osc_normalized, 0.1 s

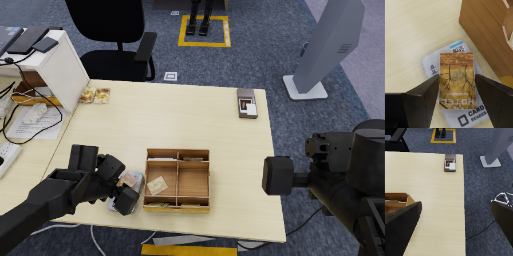R 355 -250 304, 76 -1 -65, 0 -100 1, 86. L 391 176 56, 41 -26 -87, -54 -84 0, 43. Camera 156 -41 696, 57 1 -82, 2 -100 0

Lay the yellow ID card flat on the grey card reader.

[0.000, 0.000, 0.000, 0.000, 0.000, 0.000, -0.99, 0.003, 0.005, 0.001, 0.000, 0.000, 0.000, 0.14]
